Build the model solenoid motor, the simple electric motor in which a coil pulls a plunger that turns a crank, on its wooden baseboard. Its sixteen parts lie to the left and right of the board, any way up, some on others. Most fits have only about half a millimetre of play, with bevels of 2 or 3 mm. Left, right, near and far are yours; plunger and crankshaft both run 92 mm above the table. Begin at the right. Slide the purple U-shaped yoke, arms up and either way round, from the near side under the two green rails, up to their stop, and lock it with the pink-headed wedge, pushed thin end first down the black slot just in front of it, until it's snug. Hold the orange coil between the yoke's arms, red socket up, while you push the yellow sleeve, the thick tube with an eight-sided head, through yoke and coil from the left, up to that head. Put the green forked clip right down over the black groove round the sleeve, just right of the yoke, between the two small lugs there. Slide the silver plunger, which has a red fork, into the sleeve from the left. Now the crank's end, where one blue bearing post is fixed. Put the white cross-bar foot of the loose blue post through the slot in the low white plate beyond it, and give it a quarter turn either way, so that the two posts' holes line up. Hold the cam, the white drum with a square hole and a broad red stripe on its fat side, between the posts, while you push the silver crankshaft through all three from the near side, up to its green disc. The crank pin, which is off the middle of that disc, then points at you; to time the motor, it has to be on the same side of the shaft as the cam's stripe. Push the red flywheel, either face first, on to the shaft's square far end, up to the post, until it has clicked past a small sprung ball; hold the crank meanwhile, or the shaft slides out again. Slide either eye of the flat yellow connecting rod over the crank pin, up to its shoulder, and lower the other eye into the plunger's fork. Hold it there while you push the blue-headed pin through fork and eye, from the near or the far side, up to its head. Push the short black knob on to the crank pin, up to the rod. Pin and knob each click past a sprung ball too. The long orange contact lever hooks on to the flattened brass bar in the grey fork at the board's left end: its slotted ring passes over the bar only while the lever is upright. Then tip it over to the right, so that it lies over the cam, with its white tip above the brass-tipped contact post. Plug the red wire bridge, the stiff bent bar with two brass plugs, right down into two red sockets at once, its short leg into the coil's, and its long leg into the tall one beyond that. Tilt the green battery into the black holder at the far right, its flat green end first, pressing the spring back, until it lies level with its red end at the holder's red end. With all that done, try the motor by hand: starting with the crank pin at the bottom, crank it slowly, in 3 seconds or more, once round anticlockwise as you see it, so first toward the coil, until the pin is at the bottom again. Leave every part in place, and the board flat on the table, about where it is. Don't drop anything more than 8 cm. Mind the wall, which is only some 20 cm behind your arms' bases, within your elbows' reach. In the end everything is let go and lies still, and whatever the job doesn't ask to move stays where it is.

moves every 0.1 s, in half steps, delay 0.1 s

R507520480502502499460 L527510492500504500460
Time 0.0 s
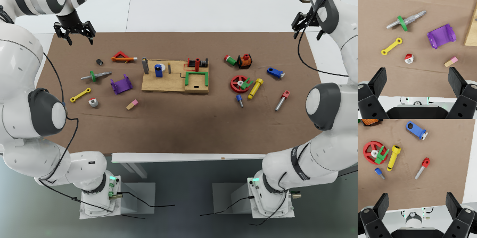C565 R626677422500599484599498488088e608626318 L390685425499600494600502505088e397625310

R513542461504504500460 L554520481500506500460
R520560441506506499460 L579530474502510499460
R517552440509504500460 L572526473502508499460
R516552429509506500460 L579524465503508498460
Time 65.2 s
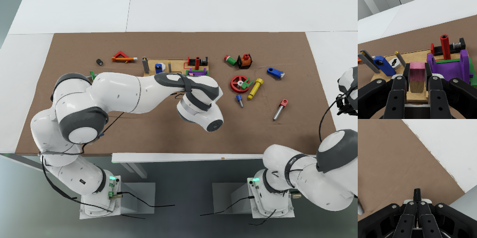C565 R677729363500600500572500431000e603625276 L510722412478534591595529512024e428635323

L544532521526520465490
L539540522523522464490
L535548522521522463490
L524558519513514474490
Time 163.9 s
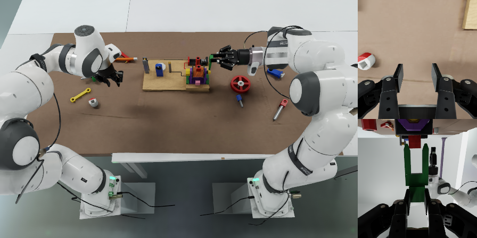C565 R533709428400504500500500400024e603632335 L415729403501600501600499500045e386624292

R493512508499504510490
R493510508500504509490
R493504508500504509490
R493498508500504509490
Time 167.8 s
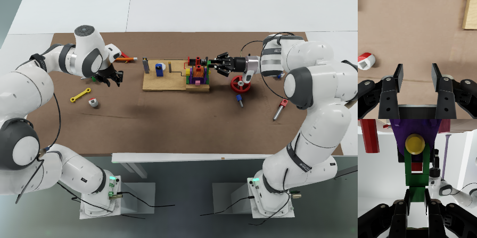C565 R531720428400498503497501400024e603637342 L415729403501600501600499500045e386624292

R497574502496498489490
R497578502496498489490
R498584501495498487490
R497588499497498486490
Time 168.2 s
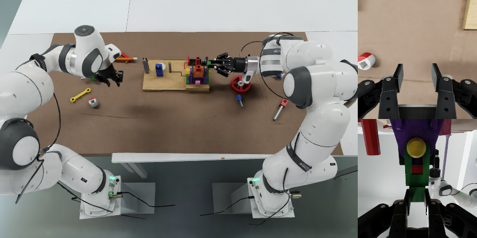C565 R531721429400498503497501400024e603638343 L415729403501600501600499500045e386624292

R497586499497498486490
R499588498496498484490
R499586498496498484490
R501572497497498486490
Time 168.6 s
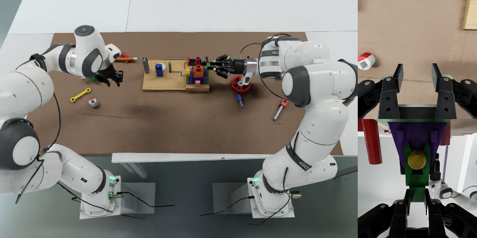C565 R531726429400499503497500400024e602639345 L415729403501600501600499500045e386624292

R501560497497496486490
R503558496497496486490
R503560496496496484490
R503560496496496484490
R503560496496496484490
R503560496496496484490
R503560496496496484490
R503560496496496484490
R503560496496496484490
R503560496496496484490
R503560496496496484490
R501530497498498492490
R500500500500500500490
R500500500500500500518
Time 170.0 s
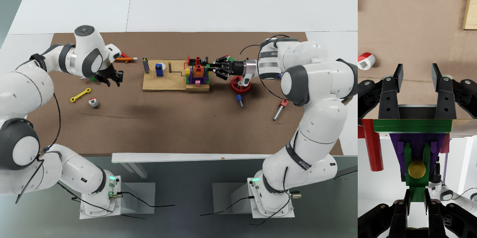C565 R531728429400499504496500400024e602640346 L415729403501600501600499500045e386624292

R500500500500500500518
R500500500500500500518
R500500500500500500510
hold
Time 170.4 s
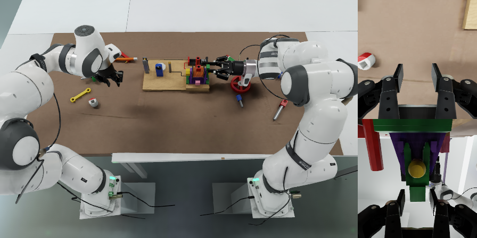C565 R531728429400499504496500400042e602640346 L415729403501600501600499500045e386624292

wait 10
R518488499
R536472498
R562460493503496494500
R582450486506492485500
R569458480505490484500
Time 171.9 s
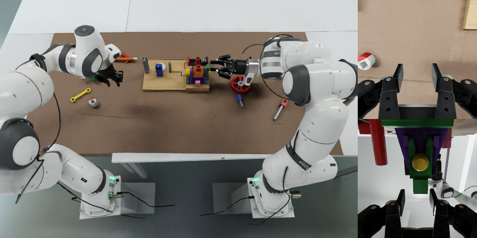C565 R535726430400498505495501400042e604639345 L415729403501600501600499500045e386624292

R568466474508486473500
R566478463511480462500
R576490455513476454500
R588492460517476449500
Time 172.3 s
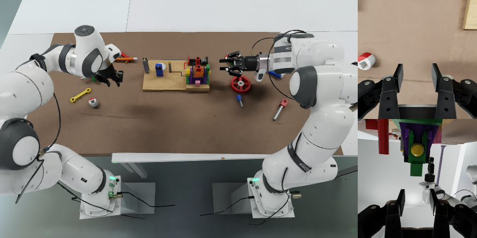C565 R546722427400509499502509400042e607636340 L415729403501600501600499500045e386624292

R594496464517478449508
R596500463519478448508
R574502473513484458507
R575506470514484460500
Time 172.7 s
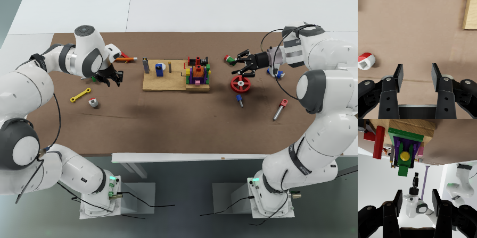C565 R559721421405530490516517403050e608631333 L415729403501600501600499500045e386624292

R580510467516484459500
R573512471514486463500
R581510469516486463500
R588512465517484461500
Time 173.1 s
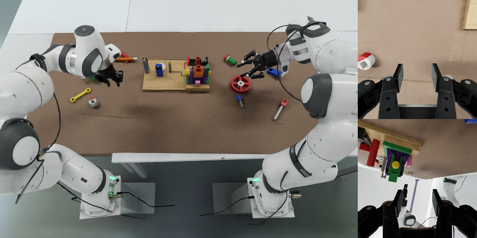C565 R568722417412546485526520406050e609629327 L415729403501600501600499500045e386624292

R580512467516484463500
R584512462518484462500
R589514458520484462500
R581514460517486465500
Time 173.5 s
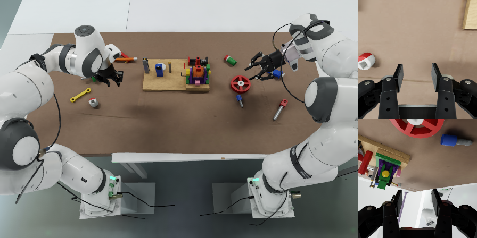C565 R579724413422560482537522410050e610627322 L415729403501600501600499500045e386624292

R586514457519486464500
R592516456520484462500
R582514461519486464500
R585514459518486462500
